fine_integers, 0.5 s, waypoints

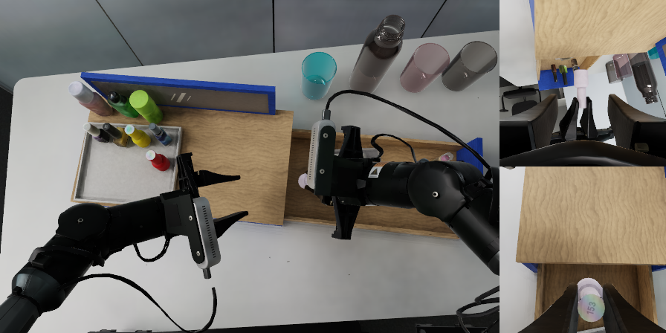R 300 -67 193, 21 54 -81, 98 -15 15, 17. L 277 62 202, 25 -80 -55, 96 17 21, 52. Camera 196 -1 780, 22 6 -97, -4 -100 -7
29964,-6748,19279,-20491,-18414,-7897,1730,27708,6194,20195,15148,16069,-5784,5163

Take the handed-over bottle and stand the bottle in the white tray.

31086,-1015,21298,-19327,-18803,-8654,1240,31906,627,17285,15790,15863,-5562,5284
